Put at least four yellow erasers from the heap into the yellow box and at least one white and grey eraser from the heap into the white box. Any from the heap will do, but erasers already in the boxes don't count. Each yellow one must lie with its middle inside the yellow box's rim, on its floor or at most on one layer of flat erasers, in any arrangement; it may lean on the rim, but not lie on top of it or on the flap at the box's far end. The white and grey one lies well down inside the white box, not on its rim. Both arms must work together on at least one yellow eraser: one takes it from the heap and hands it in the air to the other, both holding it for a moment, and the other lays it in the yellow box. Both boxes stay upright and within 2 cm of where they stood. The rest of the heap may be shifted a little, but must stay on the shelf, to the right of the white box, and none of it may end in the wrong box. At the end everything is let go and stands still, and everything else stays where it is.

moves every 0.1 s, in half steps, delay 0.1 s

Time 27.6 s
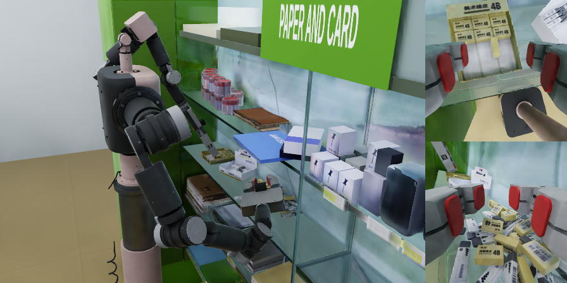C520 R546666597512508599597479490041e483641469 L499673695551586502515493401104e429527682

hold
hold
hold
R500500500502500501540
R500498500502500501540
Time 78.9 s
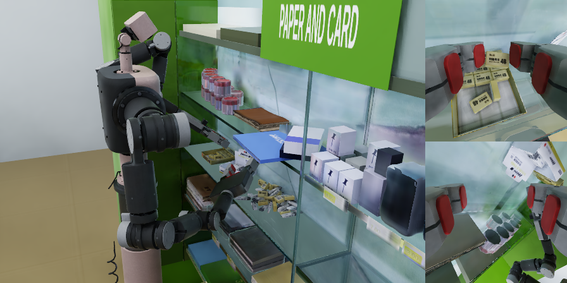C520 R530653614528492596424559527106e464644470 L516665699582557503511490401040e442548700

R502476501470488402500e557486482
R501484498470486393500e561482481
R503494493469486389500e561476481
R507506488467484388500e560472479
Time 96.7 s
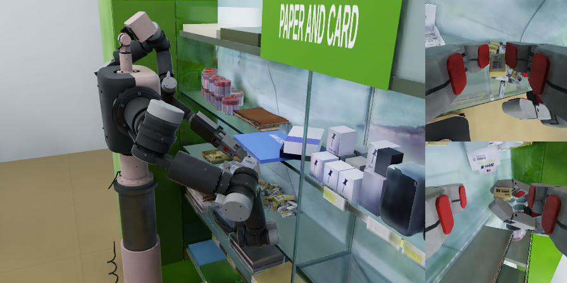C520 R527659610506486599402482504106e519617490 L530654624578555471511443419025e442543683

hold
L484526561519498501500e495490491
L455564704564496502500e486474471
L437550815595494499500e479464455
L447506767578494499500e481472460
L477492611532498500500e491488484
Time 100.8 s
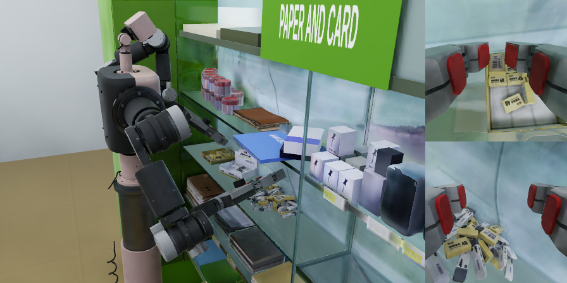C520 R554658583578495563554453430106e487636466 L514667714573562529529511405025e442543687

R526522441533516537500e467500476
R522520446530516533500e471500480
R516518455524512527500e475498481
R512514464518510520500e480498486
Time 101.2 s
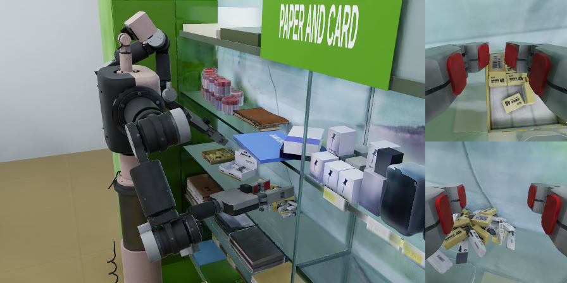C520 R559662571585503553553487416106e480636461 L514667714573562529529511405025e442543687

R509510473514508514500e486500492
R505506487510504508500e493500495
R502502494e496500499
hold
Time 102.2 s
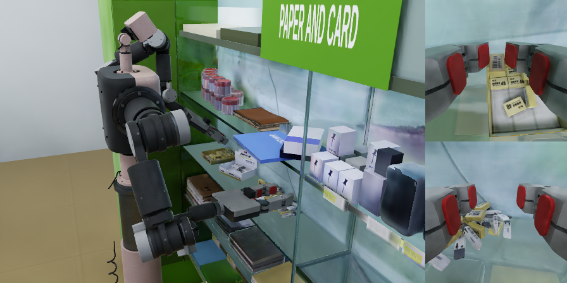C520 R561666566587507549549504413069e477636460 L515667714573561531530513405025e443544686

R502526501513504510460 L501512503507498503500
R504526501514504508500 L502510501506498502500e507516514
R504526501514504508506 L500510500506500502500e506516522
R503526503509504506500 L500512500
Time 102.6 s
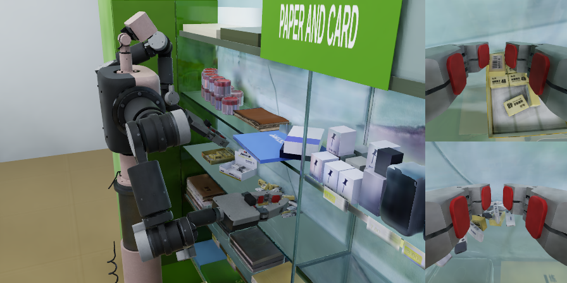C520 R562672565588507547545517412025e477639463 L515669714572561534529519406025e445547685

R502524505506502502500 L500512500502500501500
R500520504 L499512502
R500514504 L500512500504500501500
R500510504 L500510500
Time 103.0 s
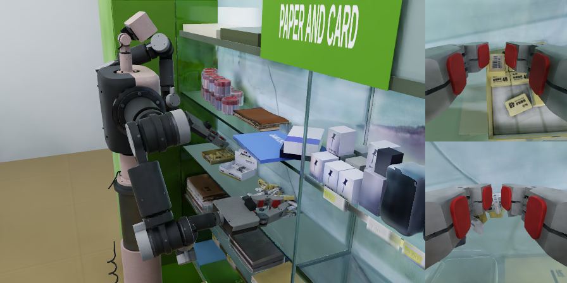C520 R562677566588507546544521413022e476640467 L515672715571561536530520407025e447549687

R501508503 L501510498e505516519
R501506503 L500510500e504516523
R499504502 L497512501
R499504502500500500489 L500506500500500500521
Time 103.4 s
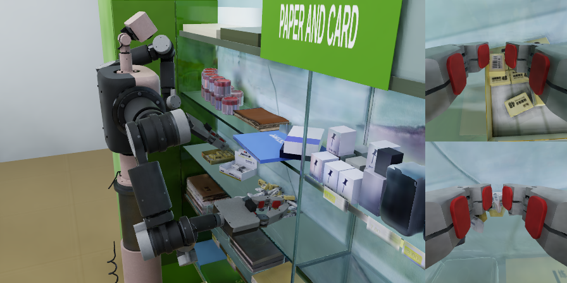C520 R563677567589507546544522413024e476641468 L515674714571560536529522407025e448552688

R499502502500500500488 L500502500500500500521
hold
L500500500
L500498500
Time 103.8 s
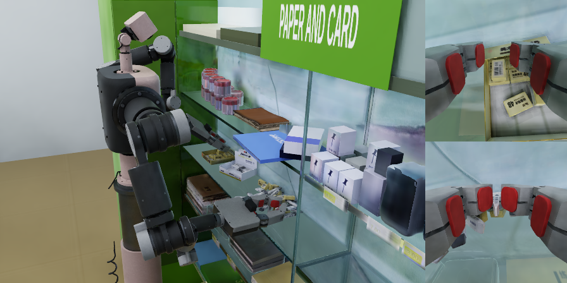C520 R563677567589506546544522413011e477641468 L515674714571560536529521407046e448553688

L500498500
R501492498 L500490500
R499480497 L500484500
R500476496 L500482500499498497509
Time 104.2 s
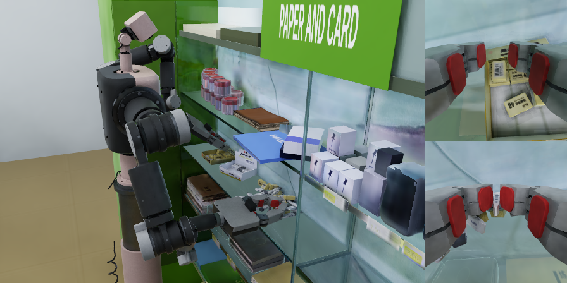C520 R562677567588507546544521413012e477641468 L515673714571560536529521407043e448552688

R500478496 L500484500497496497510
R499478497501500496500 L500484500493496495521
R500476496504500495500 L500482500492494493522
R501476498504500495500 L500484500492492493540
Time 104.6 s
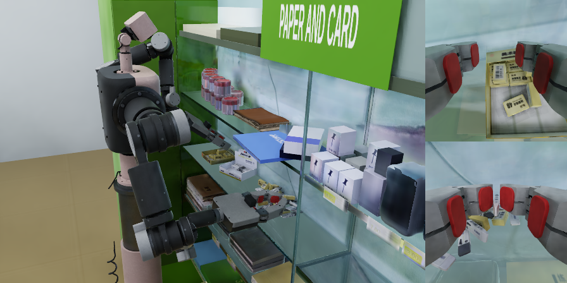C520 R562672567589505546544521413012e477640466 L515670715572560536533517407069e446549689

R501478498502500494500 L501484498491490490535
R501488498 L500490500496494494511
hold
hold
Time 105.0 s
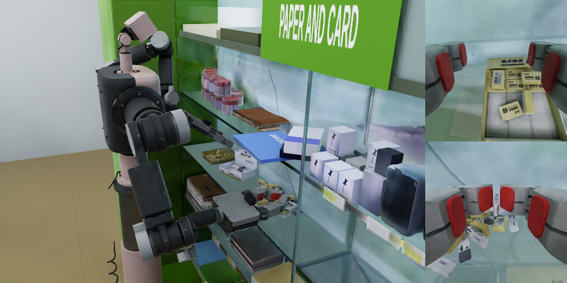C520 R562669566589502546545521413012e477640465 L515667715573557538538511408106e446549690

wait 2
R499496513500496500500e504498500
R496488543499488497500e516496502
R491476581498476495500e530494506
R481468611496466494500e543488506
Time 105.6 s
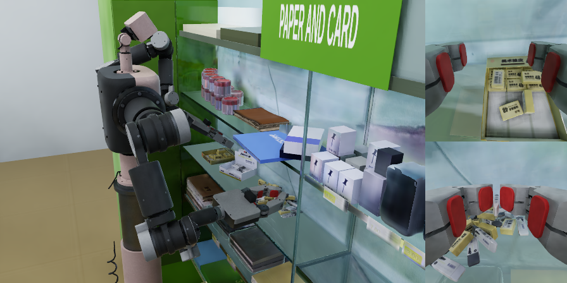C520 R561667573585502553551520416012e479639466 L515667715573557538538511408106e446549690

R472464624491462490500e552484510
R460466628487458488500e556480511
R451470616484458487500e555476509
R448480602483460484500e555474509
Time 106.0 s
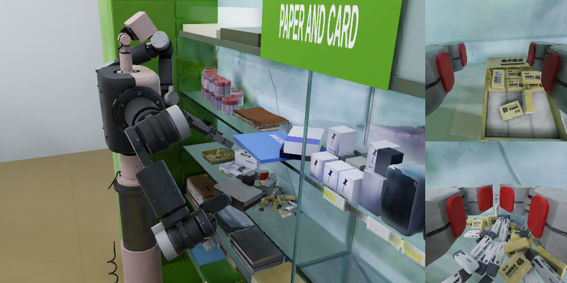C520 R553661600565502576575510435012e490635467 L515667715573557538538511408106e446549690

R453486580483464484500e548472509
R457496558482470486500e539474505
R470498538487480488500e530480506
R484500519492490493500e517488505
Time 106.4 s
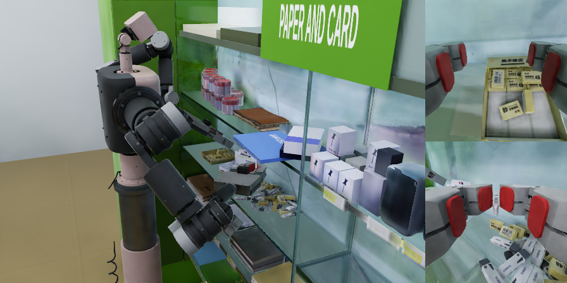C520 R543660616545508589589494456012e499630469 L515667715573557538538511408106e446549690

R495500507e506496500
hold
hold
hold
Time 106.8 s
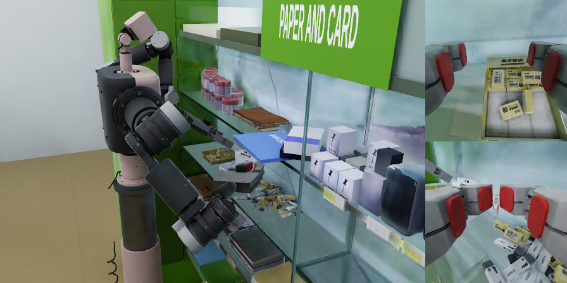C520 R541660618542509590591491459012e502629470 L515667715573557538538511408106e446549690

hold
R500508517497496503500e511496511
R493524562490490509500e530492542
R477532605483482515500e548486579
R454526630478474517500e559470601
R439510626479470515500e556456607
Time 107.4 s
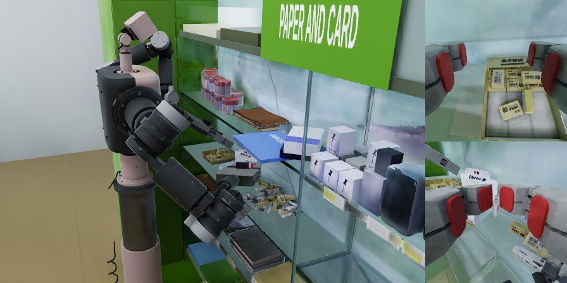C520 R537666634531522592595496469012e508626480 L515667715573557538538511408106e446549690

R434498601483472510500e543454591
R457494560488482504500e524466559
R482494523496494500500e508486523
R499498504
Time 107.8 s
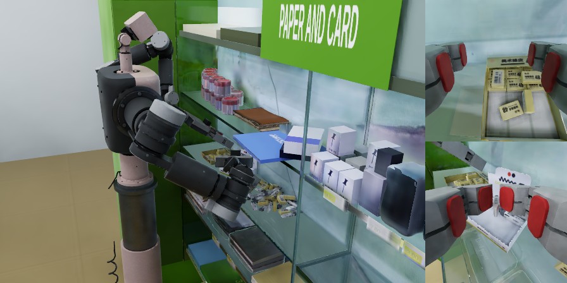C520 R526666652514534593599500485012e516619497 L515667715573557538538511408106e446549690

R500500500
hold
Re494508498
Re494508498
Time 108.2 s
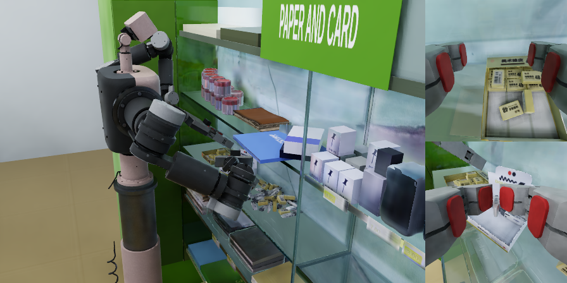C520 R526667652514535593599500485012e517618498 L515667715573557538538511408106e446549690

hold
hold
hold
hold
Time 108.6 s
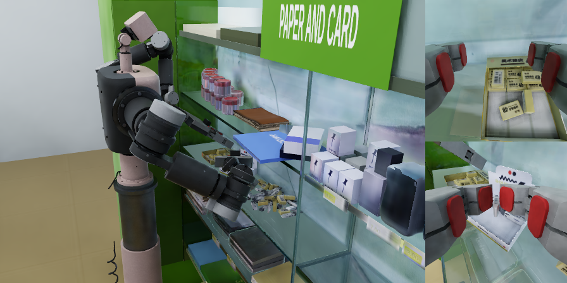C520 R526667652514535593599500485012e517618497 L515667715573557538538511408106e446549690

hold
hold
hold
hold
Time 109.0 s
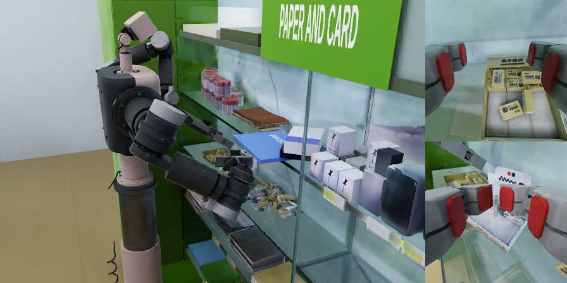C520 R526667652514534593599500485012e516619497 L515667715573557538538511408106e446549690

R501510498493492501500
R500522496486484503500
R503522497490490503500
R502518501495494502500
R500520500
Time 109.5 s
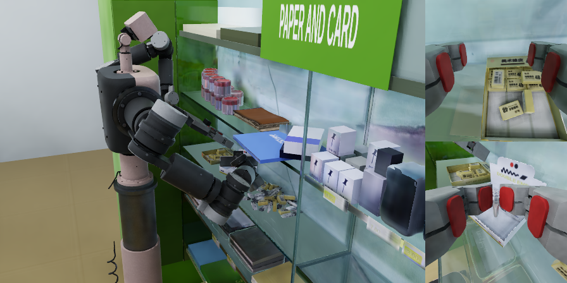C520 R527671651506541591600499494012e512624498 L515667715573557538538511408106e446549690

R499520502
R499514502
R498504499499500502521
R500498500500500500521
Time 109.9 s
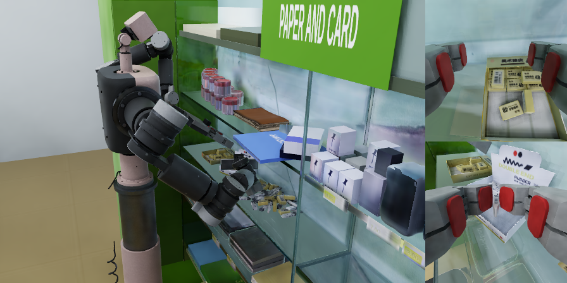C520 R526674651505542591600500495012e510627499 L515667715573557538538511408106e446549690

R499496502500500500505
hold
hold
R500498500
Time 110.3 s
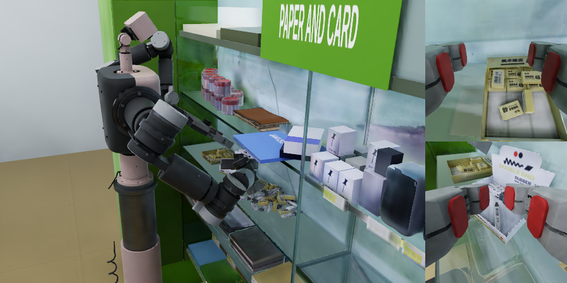C520 R526674651505542590600500495027e511626499 L515667715573557538538511408106e446549690

R500486500500500500505
R500476500500500500505
R502474494503500499514
R502476490503500499514
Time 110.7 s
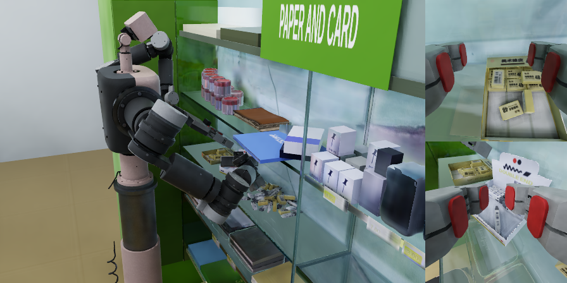C520 R526670651505542591600500495038e513623498 L515667715573557538538511408106e446549690

R498478488503500499540
R499476487504500500540
R501488492504500501536
R501498498500500500525
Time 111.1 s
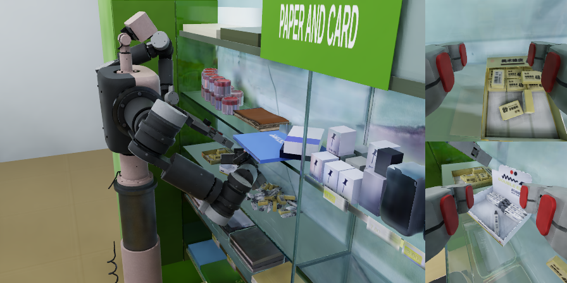C520 R526665649505539592600500495090e514622495 L515667715573557538538511408106e446549690

R500500500500502500508
hold
hold
hold
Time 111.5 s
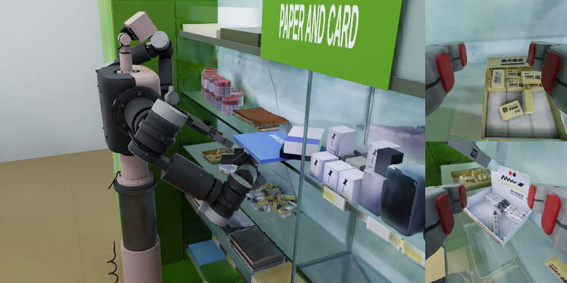C520 R526665649506539592600499494106e514622494 L515667715573557538538511408106e446549690

hold
hold
hold
hold
hold
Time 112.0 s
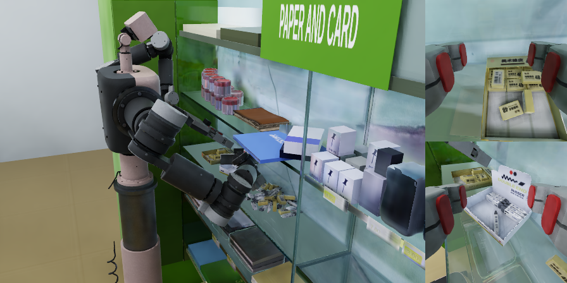C520 R526666649506539592600500494106e514622494 L515667715573557538538511408106e446549690

hold
hold
hold
hold
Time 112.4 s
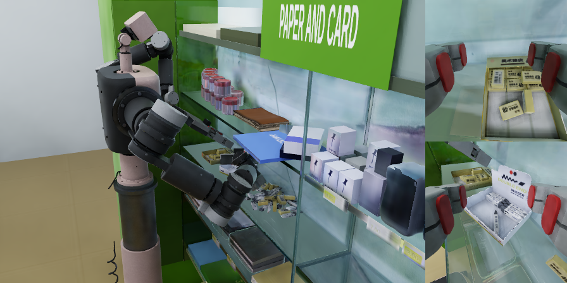C520 R526666649506539592600500494106e514622494 L515667715573557538538511408106e446549690

hold
hold
hold
hold
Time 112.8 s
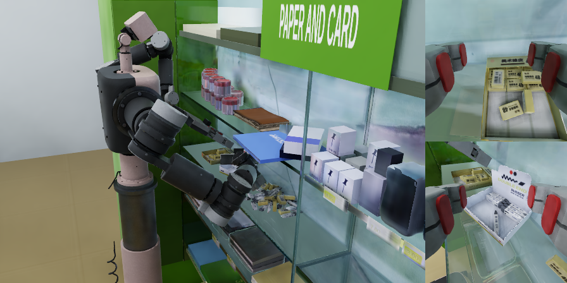C520 R526666649506539592600500494106e514622494 L515667715573557538538511408106e446549690

hold
hold
hold
hold
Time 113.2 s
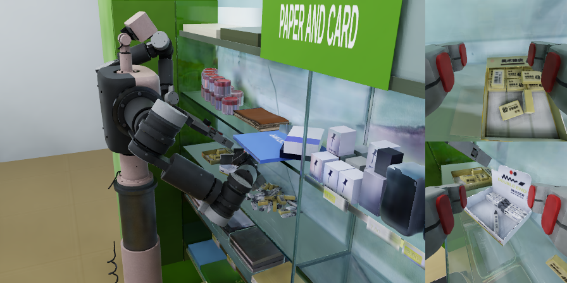C520 R526666649506539592600500494106e514622494 L515667715573557538538511408106e446549690

done
